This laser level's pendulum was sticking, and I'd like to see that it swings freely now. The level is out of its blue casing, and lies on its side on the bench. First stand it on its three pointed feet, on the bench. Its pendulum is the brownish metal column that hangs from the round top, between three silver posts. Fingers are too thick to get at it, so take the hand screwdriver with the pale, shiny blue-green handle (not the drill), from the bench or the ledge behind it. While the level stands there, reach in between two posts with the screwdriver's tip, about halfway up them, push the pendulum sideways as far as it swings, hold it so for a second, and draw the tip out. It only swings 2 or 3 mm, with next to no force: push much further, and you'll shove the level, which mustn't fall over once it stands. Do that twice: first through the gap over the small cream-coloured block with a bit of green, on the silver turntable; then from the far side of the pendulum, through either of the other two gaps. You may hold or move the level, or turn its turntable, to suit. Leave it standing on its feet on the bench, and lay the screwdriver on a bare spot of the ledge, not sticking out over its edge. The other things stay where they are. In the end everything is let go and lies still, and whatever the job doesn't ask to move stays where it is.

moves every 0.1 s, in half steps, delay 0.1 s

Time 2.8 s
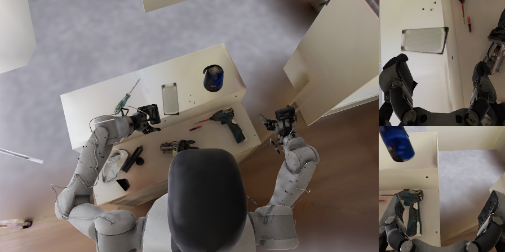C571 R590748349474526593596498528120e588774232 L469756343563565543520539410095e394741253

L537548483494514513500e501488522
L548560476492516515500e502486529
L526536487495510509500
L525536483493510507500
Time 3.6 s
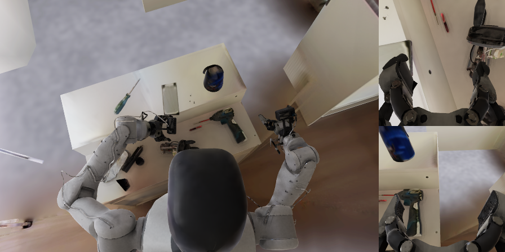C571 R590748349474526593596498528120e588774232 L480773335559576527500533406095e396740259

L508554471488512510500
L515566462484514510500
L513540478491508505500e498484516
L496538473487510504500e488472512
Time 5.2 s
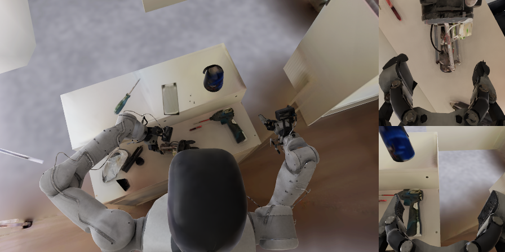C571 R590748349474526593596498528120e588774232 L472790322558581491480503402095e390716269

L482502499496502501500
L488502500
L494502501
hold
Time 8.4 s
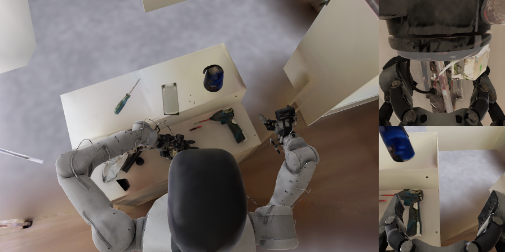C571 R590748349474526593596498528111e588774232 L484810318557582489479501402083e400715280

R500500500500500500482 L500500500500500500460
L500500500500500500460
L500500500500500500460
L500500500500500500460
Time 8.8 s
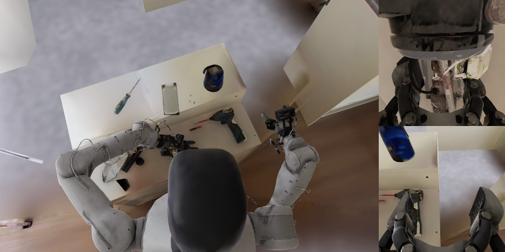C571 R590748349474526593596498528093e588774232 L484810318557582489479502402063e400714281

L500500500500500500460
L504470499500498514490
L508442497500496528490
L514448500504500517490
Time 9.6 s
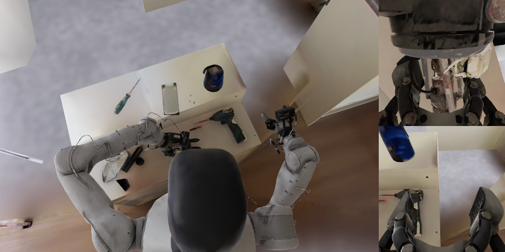C571 R590748349474526593596498528093e588774232 L487801315545588485495485401063e402708284

L515496496474472498490
L515492494474472498490
L517492494474472498490
L517490494474472498490
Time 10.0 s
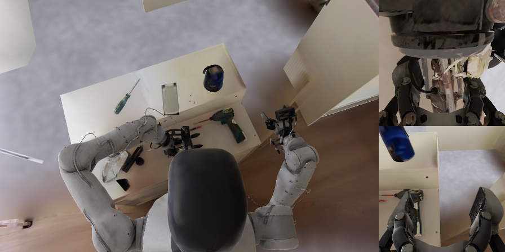C571 R590748349474526593596498528093e588774232 L490800313549584477515466407063e405709286

L515488496472472498490
L515486496472472498490
L515486496472474498490e500518498
L515484494472474498490e499518496
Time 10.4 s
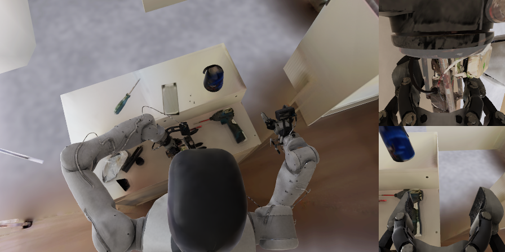C571 R590748349474526593596498528093e588774232 L492798311554579470533448421063e405710286

L518476499472472496490
L516472502472472496490
L516474504472474496490
L516474502472474496490
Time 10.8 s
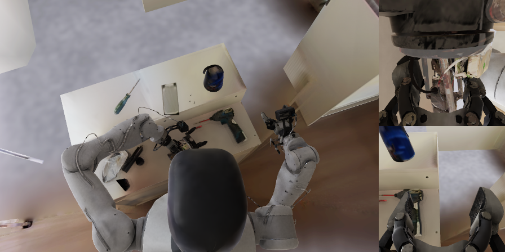C571 R590748349474526593596498528093e588774232 L495794309561571465546432442063e405712286

R476512486500488500500 L516472502472474498490
R452524471498474498500 L514470502472474496490
R442534466498470498500 L513468506472474496490e491516489
R444536468498472498500 L513470506470474498490e490518488
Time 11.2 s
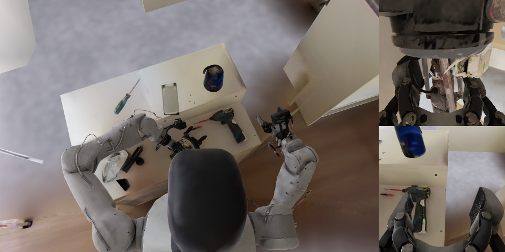C571 R584751346463526589592497539093e588774229 L498790309567564463553424464063e405713285

R442536468496472499500 L516466504470474496490
R440534469496472499500 L514466504470474496490
R439534471496472497500 L511468506470476496490
R439532471496472497500e531486478 L514468504470476496490
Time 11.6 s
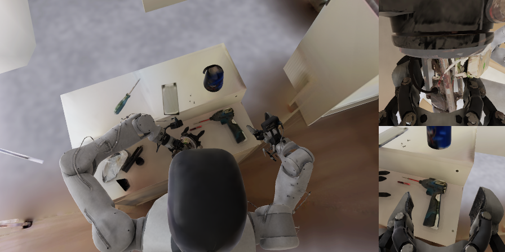C571 R571758338444528578581497559093e591772224 L500784309575554462557418497063e403716283

R439530471498474500500e537484479 L511468508470476498490
R439532471496474497500 L511466508472476498490
R439532471496474497500 L513466506472476496490
R441528474498476498500 L513466506470476496490
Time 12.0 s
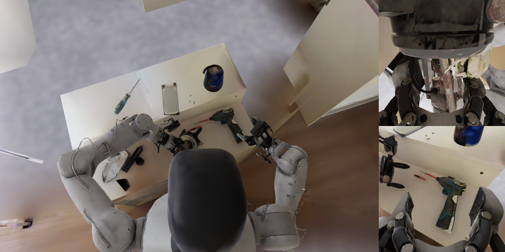C571 R559763333431530566568497573093e597770222 L502779310582546466555421525063e401717281

R445526476496476499500e541482498 L511468508468478498490
R445522476496476499500e554476502 L511470510470478498490e490516484
R449526473496476497500 L510472512470476498490e488518482
R449524473496478497500 L513470510468476498490
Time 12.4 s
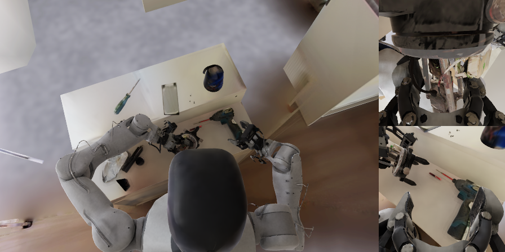C571 R548767328421531553555498583093e603767222 L504776312587539470549430552063e399719279

R455518477498480498500e537482513 L513472510470478498490
R457512478498480498500e544476516 L512474512470478498490
R461516476496480497500 L510476514470478500490
R463510479498482500500 L510478514470478500490
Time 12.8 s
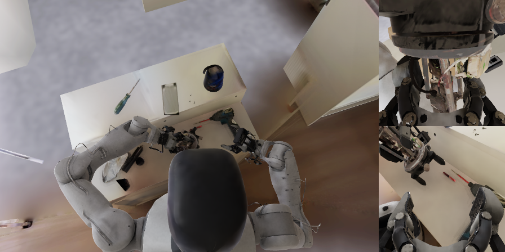C571 R540770323415533541543499590093e609764225 L506773315591534476540447575063e398720276

R467508479498482500500e533480521 L510480516470478500490
R469508479498484500500e541472524 L510484516470478500490
R473510480498486498500 L512488518469478502490e497514490
R474506482498486498500 L512490518469480502490
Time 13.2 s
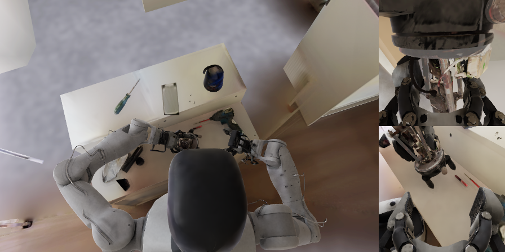C571 R534772319411534531533500595093e614760229 L507773318593533484527467591063e397722275

R485502490500490500500e528478518 L509488511482488497490
R489502492500494500500e532474517 L509492511484488500490
R489506490498494498500 L510494516480484501490
R489504490498494498500 L510492514484488500490
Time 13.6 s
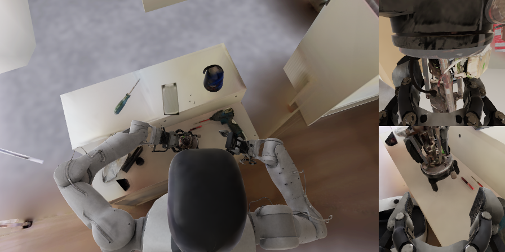C571 R531772317409534525527500596093e618757232 L508774321594533489517483597063e397724274

R493500495500496498500 L510492512488492498490
R496500497500496500500e526474516 L509494511488492500490
R496500497e530470516 L506496513486490500490e503488510
R499506496500496498500 L508496513488490500490e505486511
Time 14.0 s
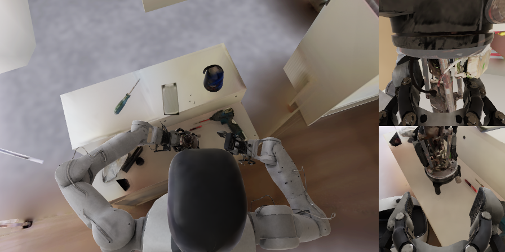C571 R530772316409534523525501597093e621755234 L509775323594533492511494599063e397724274

R497504495 L507498511490492503490
Re511486508 L505494507494496499490
Re511486508 L504490503
L504490503
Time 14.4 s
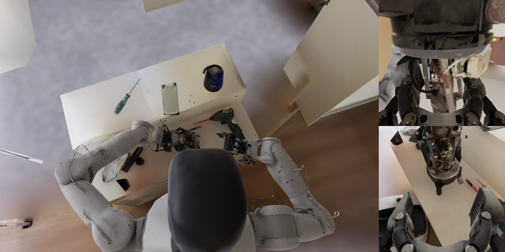C571 R530773315409534522523500597093e623753235 L510776324594534494507499600063e398722276

L504490503
L504490503
L504490503
L502492502
L502494502
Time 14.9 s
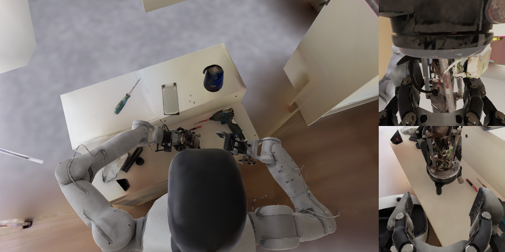C571 R530773315409534522523500597093e624752235 L510776324594533494507499600063e398722276

L502496502
L502496502
L502496502
hold
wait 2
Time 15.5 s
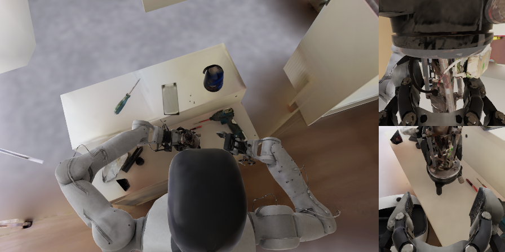C571 R530773315409534522523500597093e624752235 L510775324594533494507499600063e398723276

hold
L500508500
L500516500
L498520500498500502490
L498520498
L499518496
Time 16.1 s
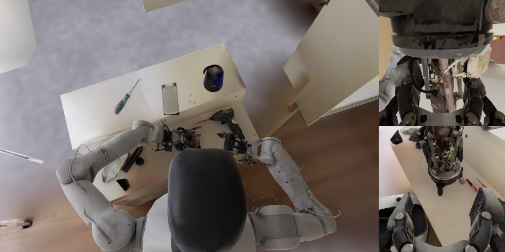C571 R530773315409534522523500597093e624752235 L510776325594533494507498600063e399723276

L499518494
L499520496
L499522496e505494507
L497518494e503492506
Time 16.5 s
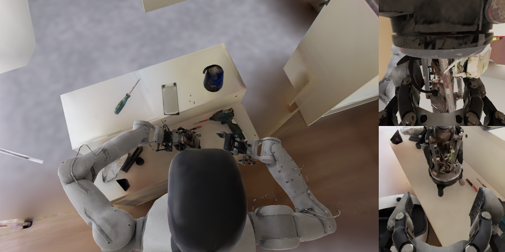C571 R530773315409534522523500597093e624752235 L510779325594533494507499600063e399724276

L497512494
L499506496
L499506496
L499506496
L498504498
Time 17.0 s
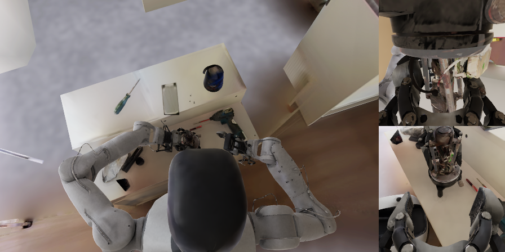C571 R530773315409534522523500597093e624752235 L510780324594533494507499600063e400723277

L498504498
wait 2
L498502498500500502532
L498502500500500502532
L498504500500500502527
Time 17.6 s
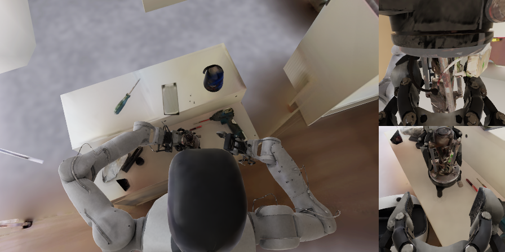C571 R530773315409534522523500597093e624752235 L510779324594533493507499600084e400723277

L498506500500500502509
L498506500
L498504500
hold
L488498500
L478492501
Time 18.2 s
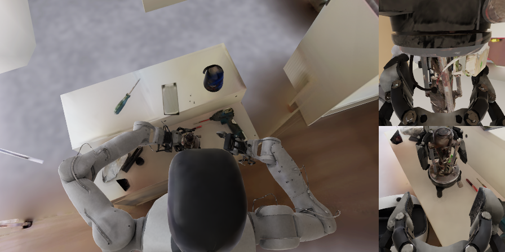C571 R530773315409534522523500597093e624752235 L510780324594534493507499600092e398722276

L455482506502496502500
L439474506502494502500
L430472508502494502500
L459480506
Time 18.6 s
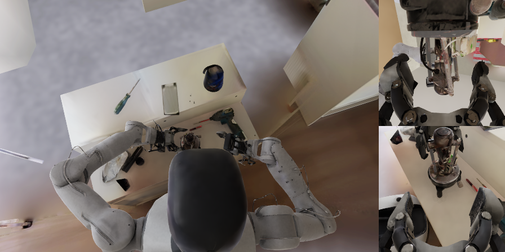C571 R530773315409534522523500597093e624752235 L498777325593536496504500600092e393719272

L467484507505484507500
L462484509506472513500
L458484508506466515500
L467484507506468515500
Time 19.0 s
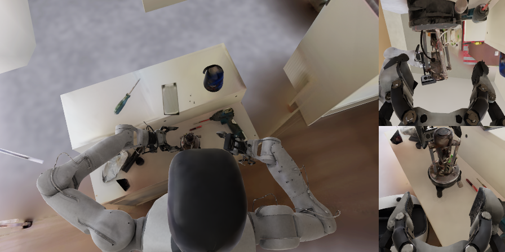C571 R530773315409534522523500597093e624752235 L490775328589543514487496599092e387714264

L471484506504468513500
L470482510506466513500
L470482510504466513500
L472480512504466513500
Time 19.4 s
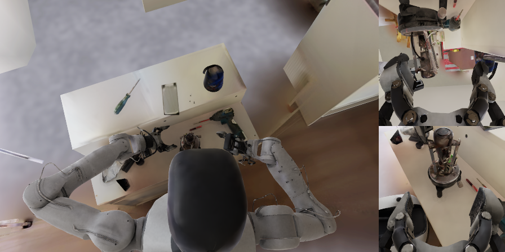C571 R530773315409534522523500597093e624752235 L483774330577552536463490592092e382710255

L473476516505466511500
L473474516505468511500
L471474520503466510500
L473472522501466510500
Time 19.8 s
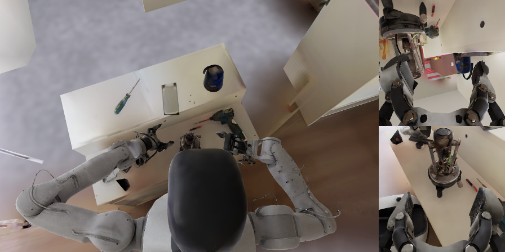C571 R530773315409534522523500597093e624752235 L475771334560558555442485580092e380707251

L472470524501466508500
L472468528501466508500
L469468532499466508500
L471464536497466508500
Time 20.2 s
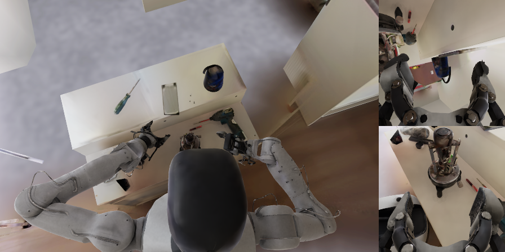C571 R530773315409534522523500597093e624752235 L467768339539563567424481562092e380707252

L466460542495466507500
L463458545493468505500e512508528
L457458550490470503500e511508526
L455464550486472502500
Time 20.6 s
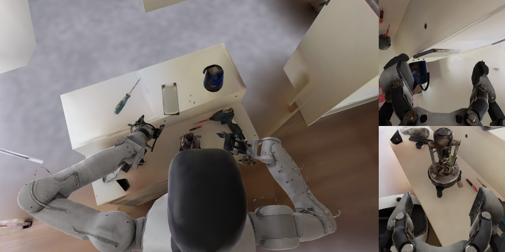C571 R530773315409534522523500597093e624752235 L459763345521569569414480546092e382707257

L464468541490480503500
L462468543488488500500
L449472543482488499500
L442468550484488500500e511508520
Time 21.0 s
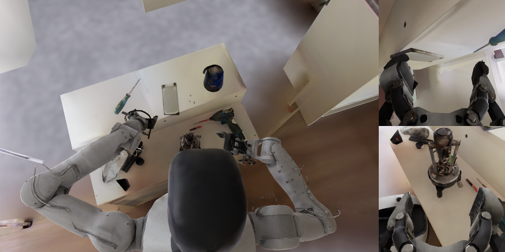C571 R530773315409534522523500597093e624752235 L448759353510579560408485536092e384706262

L445472547482494499500e513516520
L442482540476498499500
L442484536478498499500
L440484536478502499500
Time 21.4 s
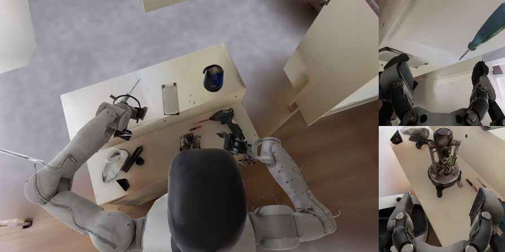C571 R530773315409534522523500597093e624752235 L437757360509588546408490537092e387707266

L443490530478506499500e520510529
L447490529482504499500e520514529
L471494518490502497500
L478496513492502497500
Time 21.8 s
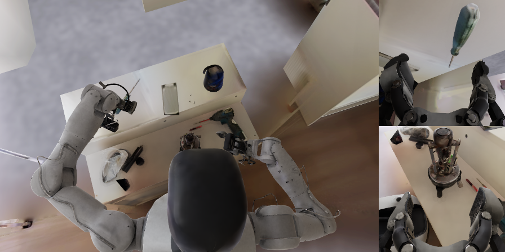C571 R530773315409534522523500597093e624752235 L427756365510594533409495542092e390707271

L476496511492506499500
L476494513492506499500
L482496510492504499500
L487496508
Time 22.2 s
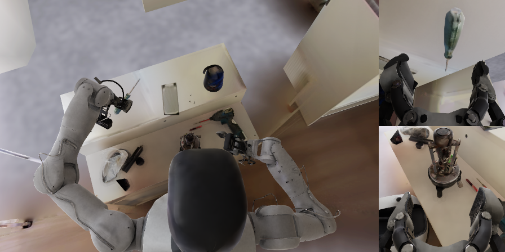C571 R530773315409534522523500597093e624752235 L422757366512596526411498546092e392707274

L489498507496502499500
L489498505496502499500e510508512
L491498505496502499500e510510512
L493498507496502497500
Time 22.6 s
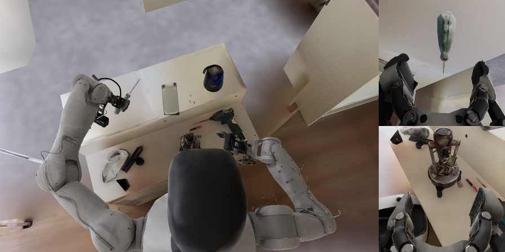C571 R530773315409534522523500597093e624752235 L420757367512597523412499547092e394707276

L493498507496502499500
L497496504
L501494504
L502494502
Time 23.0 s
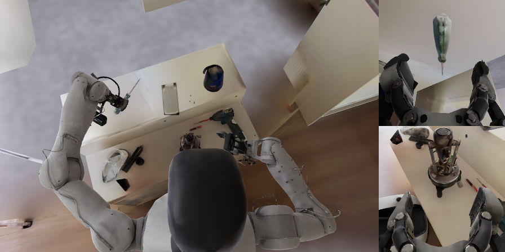C571 R530773315409534522523500597093e624752235 L418757367511597520412500548092e395708277

L504494503
L504494503
L504496503
L502496502
L502496502
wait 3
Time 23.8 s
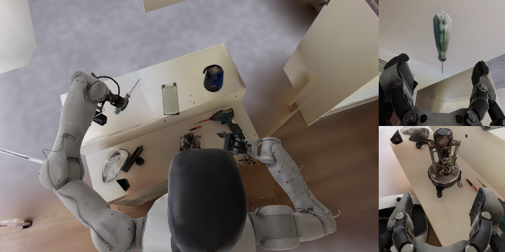C571 R530773315409534522523500597093e624752235 L419757368512597521412500548092e395708277

hold
L502526502500500500473
L501546504500502500473
L500556502498502500482
L498540500
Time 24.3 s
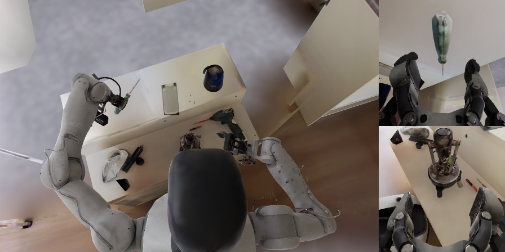C571 R530773315409534522523500597093e624752235 L419762369513597522413501549067e395710277

L500534500
L500532502
L500534498
L500528498
